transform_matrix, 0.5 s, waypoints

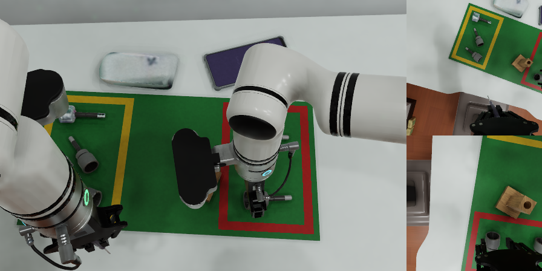R 321 -106 47, 1 -9 -100, 100 5 0, 47. L 226 112 225, 0 0 -100, 25 -97 0, 10. Camera 100 -4 763, 42 -4 -91, -9 -100 0
right matrix: -0.053 0.999 0.006 0.321 0.995 0.054 -0.088 -0.106 -0.089 0.001 -0.996 0.047; gripper: 0.047
left matrix: 0.968 0.250 0.003 0.226 0.250 -0.968 -0.003 0.112 0.002 0.003 -1.000 0.225; gripper: 0.010

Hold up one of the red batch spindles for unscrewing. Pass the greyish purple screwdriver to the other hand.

right matrix: -0.002 0.998 0.058 0.366 0.999 0.004 -0.043 -0.110 -0.043 0.058 -0.997 0.090
left matrix: 0.902 -0.431 0.002 0.225 -0.431 -0.902 0.005 0.113 0.000 -0.005 -1.000 0.224; gripper: 0.000
